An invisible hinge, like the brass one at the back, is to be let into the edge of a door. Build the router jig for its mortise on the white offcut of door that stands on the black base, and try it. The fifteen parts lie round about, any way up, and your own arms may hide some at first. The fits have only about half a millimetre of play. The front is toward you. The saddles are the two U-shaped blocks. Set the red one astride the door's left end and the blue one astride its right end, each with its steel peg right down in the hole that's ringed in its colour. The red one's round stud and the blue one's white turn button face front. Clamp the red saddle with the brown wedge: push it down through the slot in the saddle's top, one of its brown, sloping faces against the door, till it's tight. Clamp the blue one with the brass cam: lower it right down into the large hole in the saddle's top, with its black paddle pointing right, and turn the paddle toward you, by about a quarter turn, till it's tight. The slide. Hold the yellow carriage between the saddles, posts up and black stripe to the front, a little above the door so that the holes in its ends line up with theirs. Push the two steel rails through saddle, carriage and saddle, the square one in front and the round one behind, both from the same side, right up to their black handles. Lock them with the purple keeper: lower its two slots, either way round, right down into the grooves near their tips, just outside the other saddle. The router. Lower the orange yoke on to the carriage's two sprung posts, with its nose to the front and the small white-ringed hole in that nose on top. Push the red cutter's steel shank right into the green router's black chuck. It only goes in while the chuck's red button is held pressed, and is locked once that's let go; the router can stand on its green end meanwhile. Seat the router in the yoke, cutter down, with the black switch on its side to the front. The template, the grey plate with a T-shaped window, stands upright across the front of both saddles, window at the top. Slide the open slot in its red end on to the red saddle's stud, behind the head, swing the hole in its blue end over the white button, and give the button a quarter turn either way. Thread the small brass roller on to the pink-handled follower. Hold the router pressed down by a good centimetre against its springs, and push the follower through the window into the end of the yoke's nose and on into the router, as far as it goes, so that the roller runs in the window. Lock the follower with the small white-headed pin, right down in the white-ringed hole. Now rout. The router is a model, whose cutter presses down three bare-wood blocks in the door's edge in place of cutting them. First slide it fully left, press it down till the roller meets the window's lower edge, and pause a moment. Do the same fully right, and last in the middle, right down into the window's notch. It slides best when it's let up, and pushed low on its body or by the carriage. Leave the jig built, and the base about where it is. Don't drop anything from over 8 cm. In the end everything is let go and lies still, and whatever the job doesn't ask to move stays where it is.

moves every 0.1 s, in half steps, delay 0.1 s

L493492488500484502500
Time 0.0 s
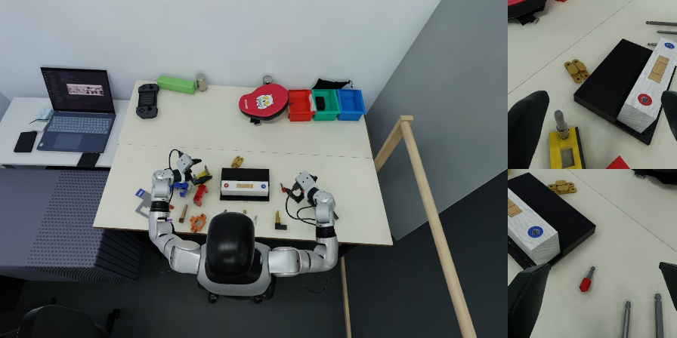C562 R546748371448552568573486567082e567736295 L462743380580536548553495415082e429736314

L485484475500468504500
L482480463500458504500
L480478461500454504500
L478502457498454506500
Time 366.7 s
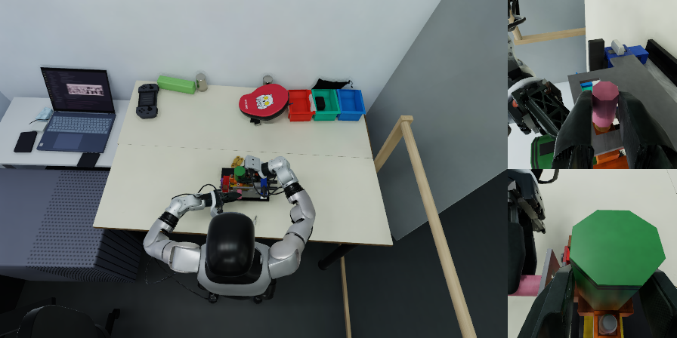C562 R491743372414550499499499600041e549723328 L496748352594525523474597501017e426738307

L496500510
L496500508
L496500508
L496500508
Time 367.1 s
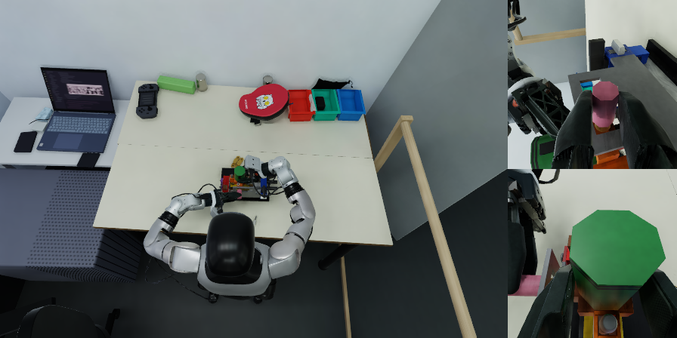C562 R491743373414550499499499600041e549723328 L496748352594525523475597501017e426738307

L496500508
L496500508
L496500508
L496500508
L496500506
L500500500500500500490
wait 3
R500500500500500502514 L500500500500500500514
R500500500502500502509 L500500500500500500510
R500498500502500500507 L500500500500500500507
R492492494 L503500488
R492494494 L504500490
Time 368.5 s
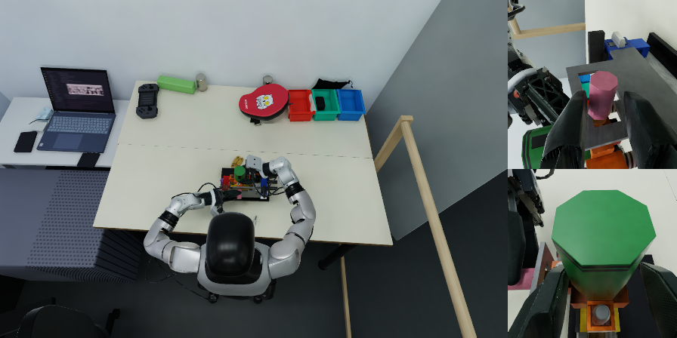C562 R492744373414551501501499600050e549723328 L496748353594525525475597500025e426738307

R492494496 L502500492
R494494496 L500502496
R496496498
hold
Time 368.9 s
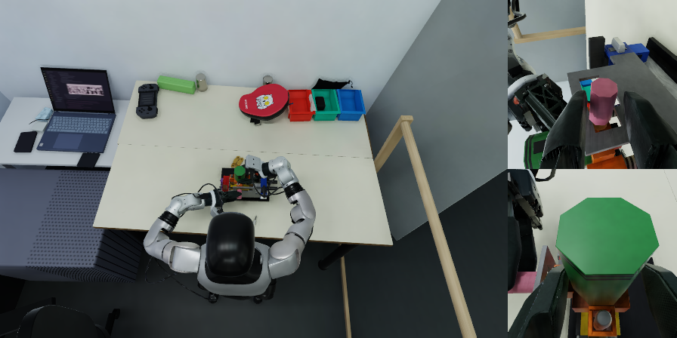C562 R492743373414551501500499600050e549723328 L496748352594525523475597501025e426738307

hold
hold
R516484499500500502508 L482494497500500500540
R530466499500500500508 L462490492500500500540
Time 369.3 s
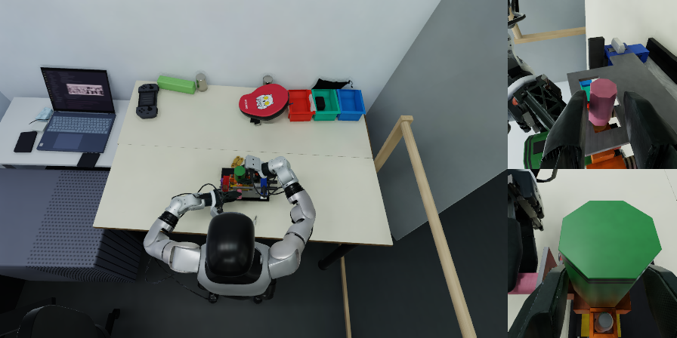C562 R492743373414551500500498600052e550722328 L495748352594525523474597501032e425738307

R544448492502498498505 L453482486500500498540
R547438486502494498500 L457474482500502496524
R543444482502494500500 L467474483500502496511
R535454476506484492500 L482480491
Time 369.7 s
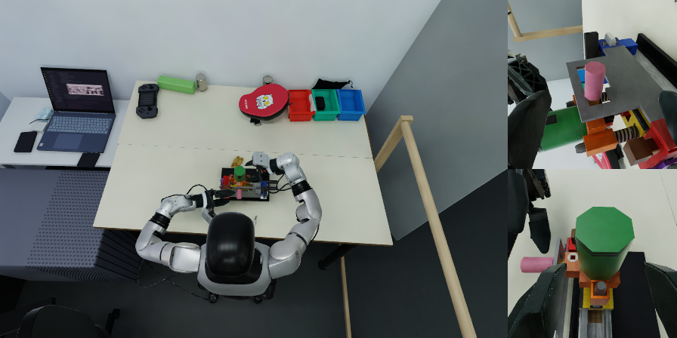C562 R500735372415553501498496600057e554718327 L487747350594526524473596501079e421734304

R533460471511474483500 L496486496
R535468466517468475500 L500492500
R537480466519468471500e518454491 L500496500
R532490463519468471500e519456487
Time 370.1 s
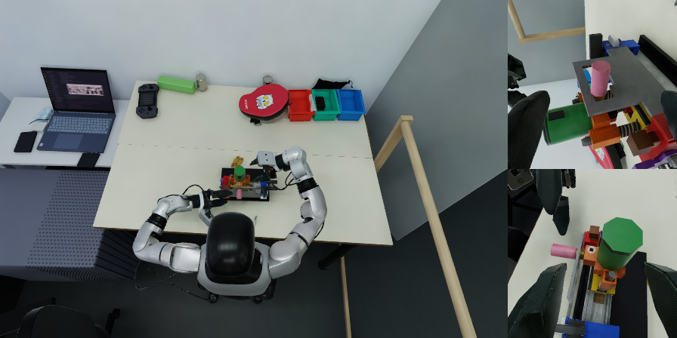C562 R505726367421561493482489598057e556711326 L486745349594525523474596501081e420733302

R526496457519466473500 L498496500
R522510453515466475500
R520512455517466475500
R516522457517466475500
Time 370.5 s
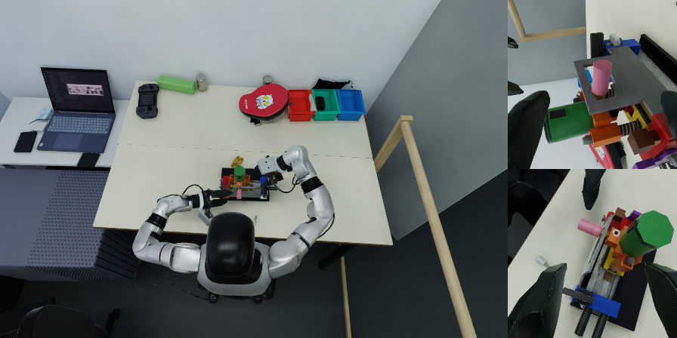C562 R510725361433574487463482591057e559705324 L486745349594525523474597501081e420733302

R512532457517466475500
R508542462517466473500
R511550467519468471500e509484488
R507562472519470473500e508484490
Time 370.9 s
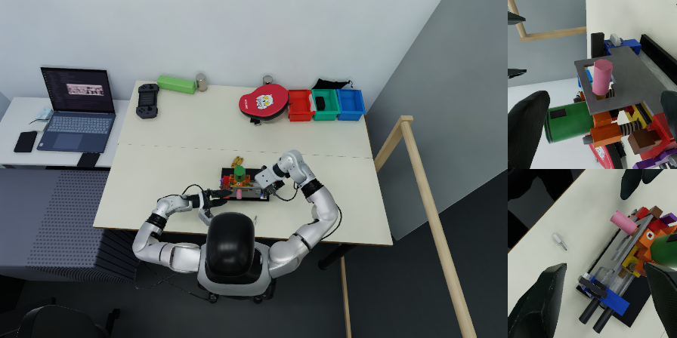C562 R511729353449584483441480579057e561702322 L486745349594525523475597501081e420733302

R507570472519470473500
R501584474517468473500
R499584478519468473500
R497588484519470473500
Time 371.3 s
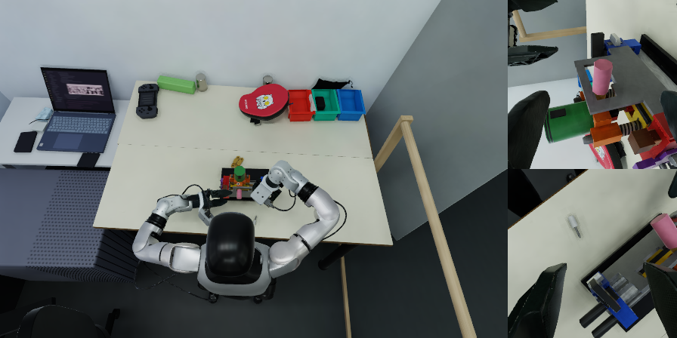C562 R511742347469594486422483560057e562701321 L486745349594525523475597501081e420732302

R497588486519472473500
R500564492513482481500e487502513
R502558496511484483500e487502513
R502558496509484484500
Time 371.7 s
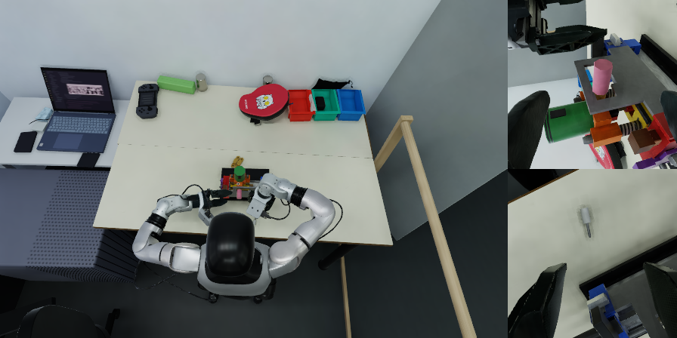C562 R510754344484598492411489544057e559704324 L486745349594525523475597501081e420732302

R500560494509484484500
R502544498509490488500
R504536500508492490500
R504534500506494492500
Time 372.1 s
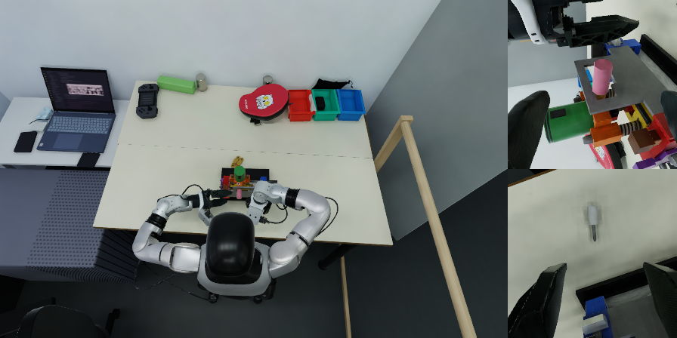C562 R509762343492600496406494534057e557705326 L486745349594525523475597501081e420732302

R502532498504494492500
R504528498504496494500
R502524498504496494500
R504524500504496494500
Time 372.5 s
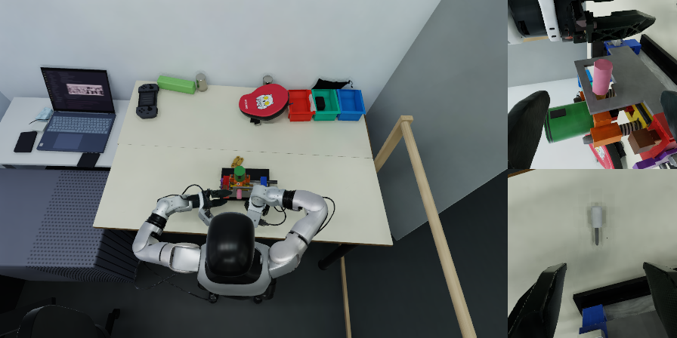C562 R509766343497600499404497529057e555707328 L486745349594525523475597501081e420732302

R502522498504496494500
R504522498504496494500
R502516498
R504512500
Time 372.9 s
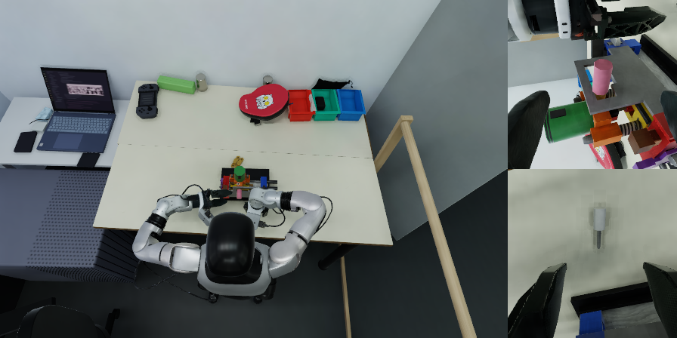C562 R509769343500600502403500525057e554708328 L486745349594525523475597501081e420732302

R504508500
R504506498
R504506500
R504506498
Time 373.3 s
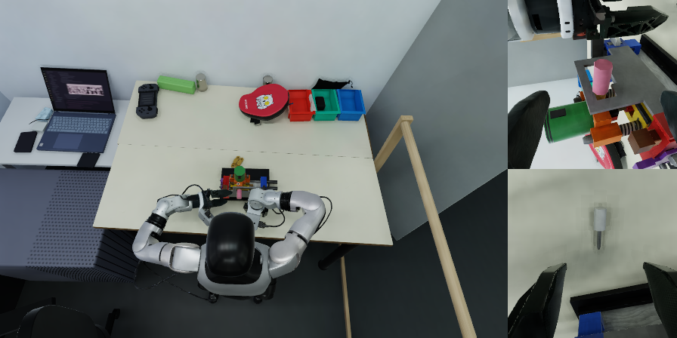C562 R509769343500600502403500525057e553708329 L486745349594525523475597501081e420732302

R502506500
hold
hold
hold
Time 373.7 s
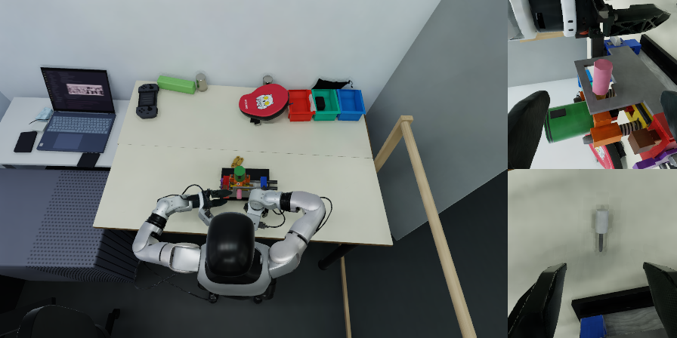C562 R509770343501600502403500525057e554709328 L486745349594525523475597501081e420732302

hold
hold
hold
R500516500498500500461
R500530500498500500461
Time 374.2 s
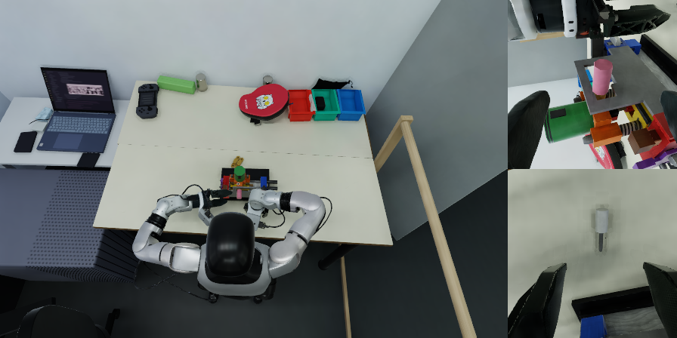C562 R509771343501600502403500526051e553709328 L486745349594525523475597501081e420732302

R500534500498500500474
R502528500500500500494
R502522500
R500516500
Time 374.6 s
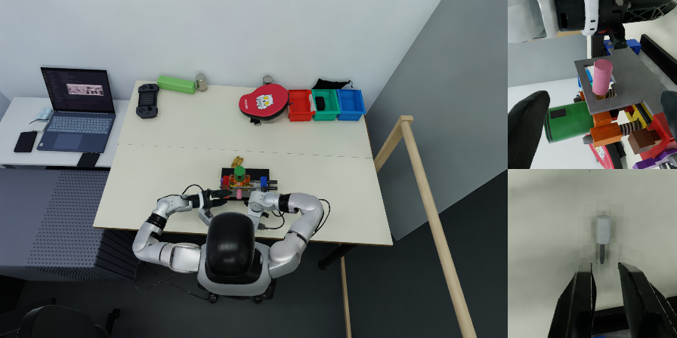C562 R509776342500600501404500526019e553712329 L486745349594525523475597501081e420732302

R500514500
R500514500
R500516500
R500516500
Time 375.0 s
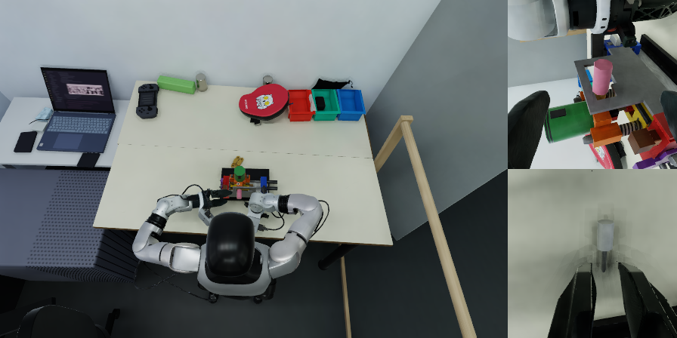C562 R509779342500600501404500526019e552714329 L486745349594525523475597501081e420732302

R500512500
R500506500
hold
hold
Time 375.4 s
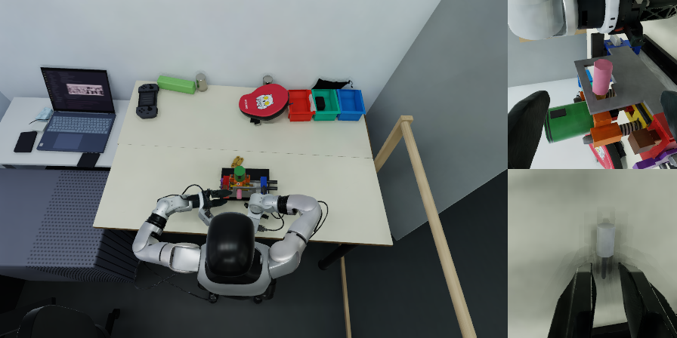C562 R509781342500600501404500526019e552715329 L486745349594525523475597501081e420732302

hold
R500500498498500500482
R500500500500500500482
R500500500500502500494
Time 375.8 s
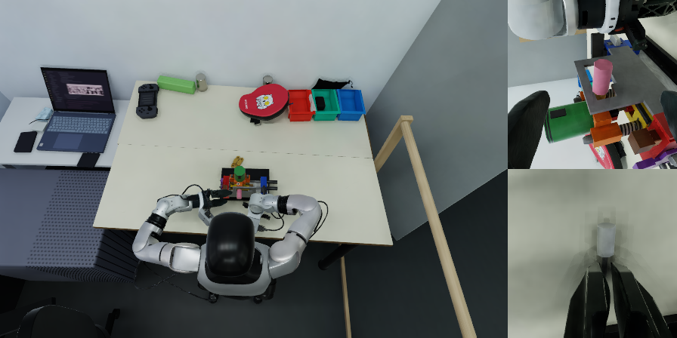C562 R509781342501600501404500526007e552715329 L486745349594525523475597501081e420732302

hold
hold
hold
hold
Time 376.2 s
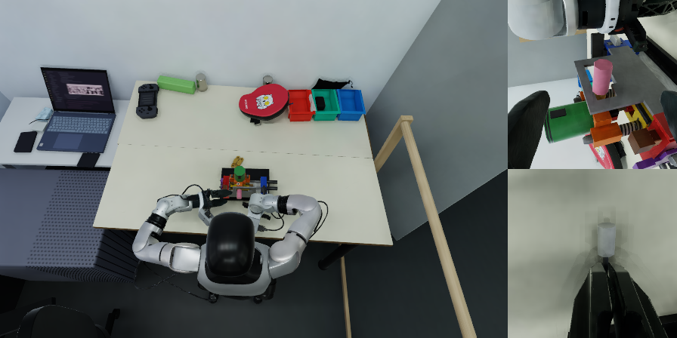C562 R509781343501600501404500527003e552714329 L486745349594525523475597501081e420732302

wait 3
R510480494 L494480502506500506470
R520460491498500502498 L486460505513502513470
R516442491493512512498 L474430509521504521482
R506434492489524521498 L469412513525506525500
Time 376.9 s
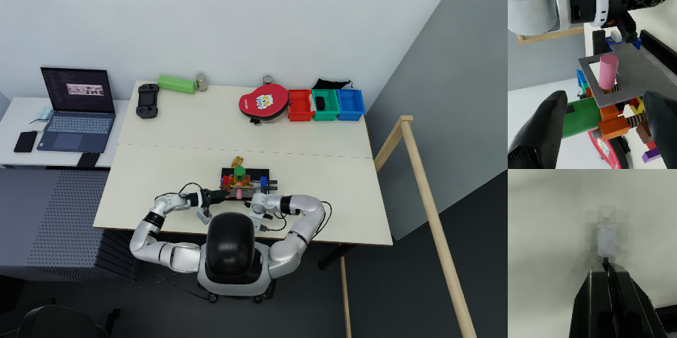C562 R512777342500600501404499529003e555712327 L484741350593529524468595506053e418728303

R496424492485532527498 L468404511527508529500
R492414494483532529498 L470406509527506529500
R484404499481534529498 L474416503525504529500
R480400499481532531498 L478428499523506529500
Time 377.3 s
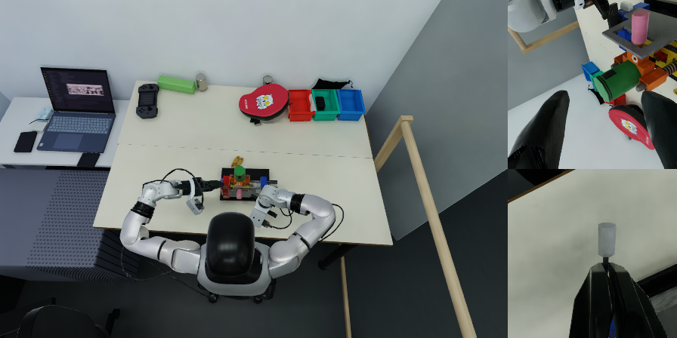C562 R513764342485599494412490547003e561706322 L479724352587542526452584526052e416715306

R474396501479532531498 L488440493523506529500
R474396503479534531498 L493450488523504531500
R472400507479532529498 L503466482521502531500
R474406509479532527498 L511474475521504529500
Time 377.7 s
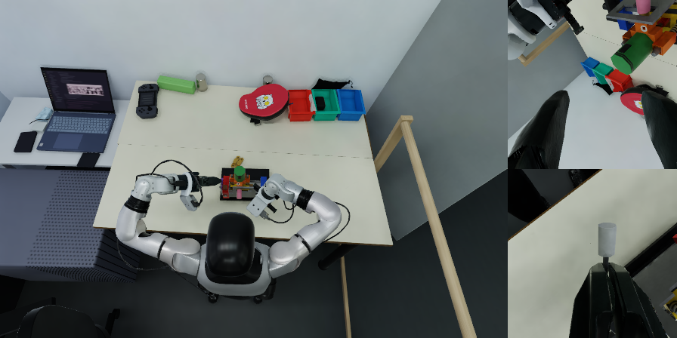C562 R509747342468594488425483564003e563701319 L477712350579553531439567542052e416705308

R480432507485524521498 L509488484513502521500
R478434509483524523498 L515492479515502521500
R474426511481528525498 L523492473521502525500
R469420513477532531498 L530490465525502531500
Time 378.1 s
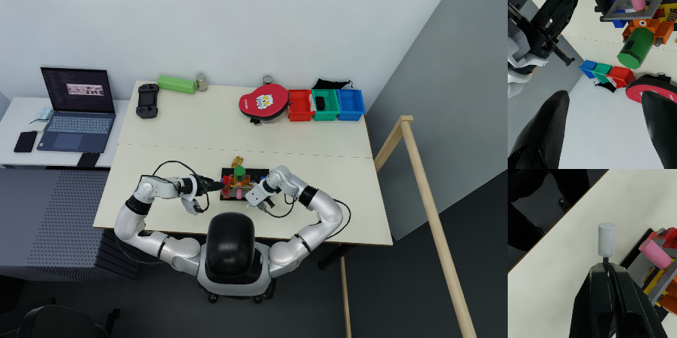C562 R506737342456589484436482574003e563698319 L479708346572559535432553551052e417701308

R466426510475530531498 L531490467525502531500
R476452507483520523498 L519498481513500519500
R476456509483520523498 L506504496502496508500
R476460511483522523498 L498504506496494500500
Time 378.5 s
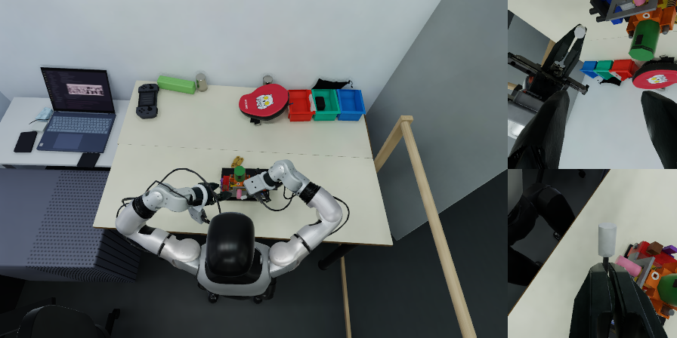C562 R501725344440578481453484587003e562696319 L484706339563565543427530561052e419696310

R478464511485518521498 L498500508
R478470509485518523498 L498500508
R478472509483518523498 L498500510
R480476507483518523498 L498498508
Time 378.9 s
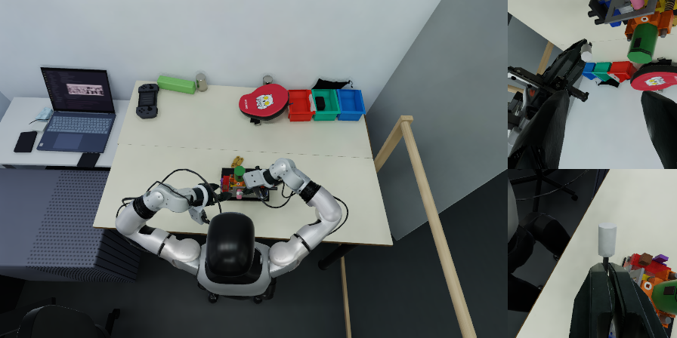C562 R497721345430569481464489592003e562696320 L484706339562565543426530560052e419696310

R482480507483518523498 L498498506
R482484507483518523498 L498500504
R484484505483516523498
R484484505481518527498
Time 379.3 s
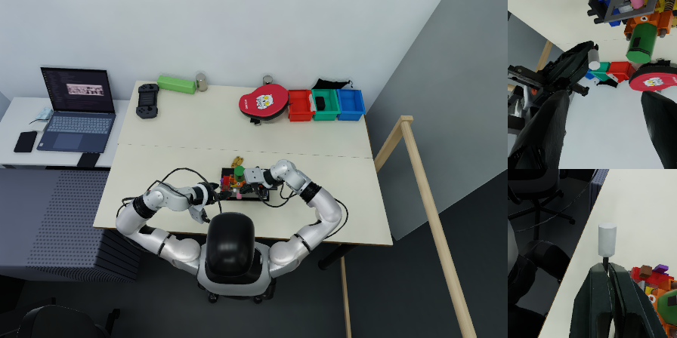C562 R494720346421558481474496597003e563699319 L484706340562565543426532559052e419696310

R484486503477520531498
R488486503485514523498
R492484502495506514498
R496484504500502506498
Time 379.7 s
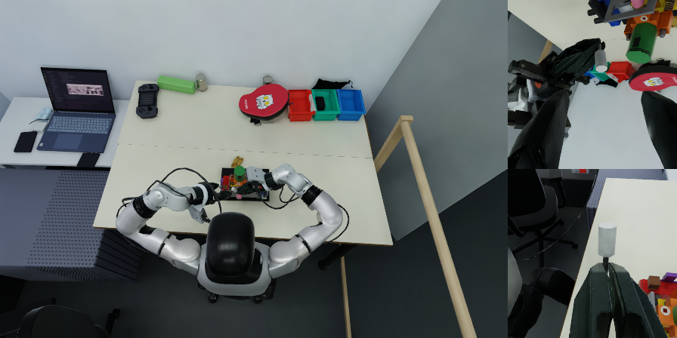C562 R492720346413545483483505598003e564702319 L484706340562565543426532559052e419696310

R498486504
R500488504
R500488504
R500490504
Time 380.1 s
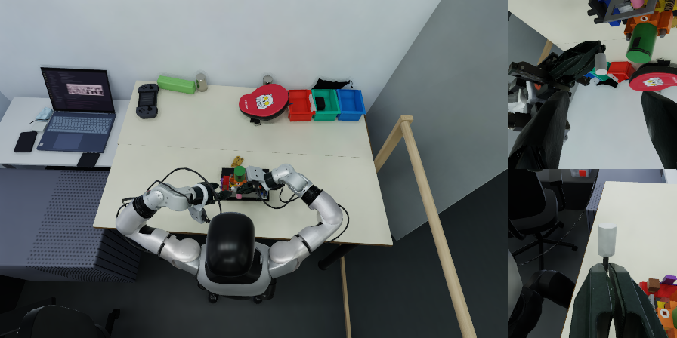C562 R492719346412544483484505598003e564702319 L484706340562565543426532559052e419696310

R500492504
R500496502
hold
hold
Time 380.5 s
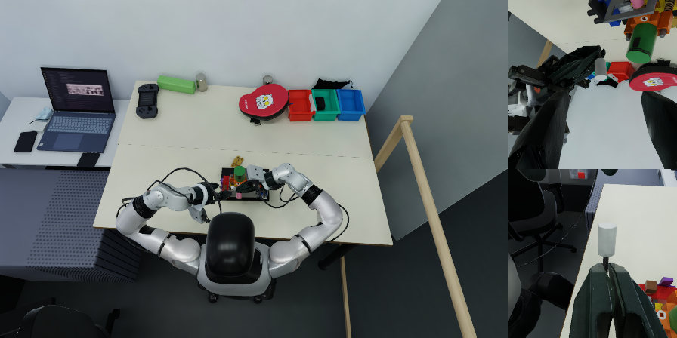C562 R491718346411543484484505599003e564701319 L484706340562565543426532559052e419697311

hold
L510510508500500500473
L519518513498502500473
L523524517498500500485
L519520515
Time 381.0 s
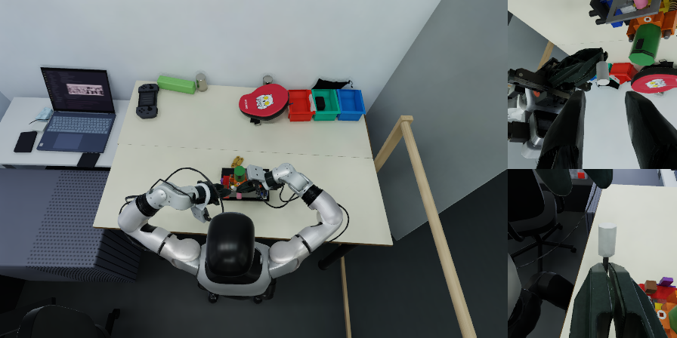C562 R492718346411543484484505599003e564701319 L486708341563565542426532560027e420697313

L515516513
L510510508
L508510508500500502500
L508510506
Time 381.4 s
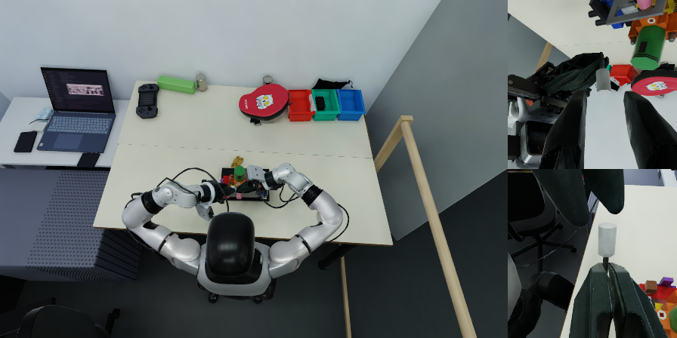C562 R491718346411543484484505599003e564701318 L489711343562566542426532559026e422699316

L510512508
L508510510
L506508506
L504504504
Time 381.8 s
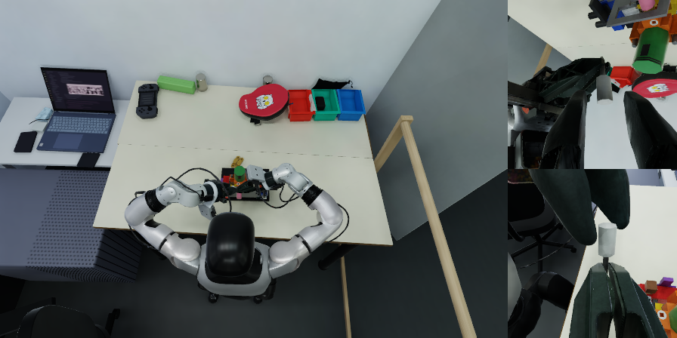C562 R491718346411543484484505599003e564701318 L490713344562566542426532559026e423700318

hold
hold
hold
hold
